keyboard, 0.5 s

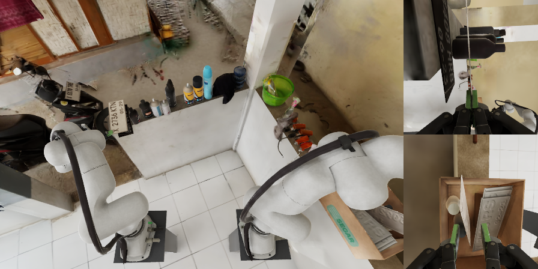R 866 888 140, -4 95 -31, -91 -16 -39, 36. L -565 1139 658, 90 0 44, 0 -100 0, 4. Camera 1186, -1 87 49, 100 1 0

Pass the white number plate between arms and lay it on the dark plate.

R> a2 f38 s13 x1 L> d5 f20 w2 x3
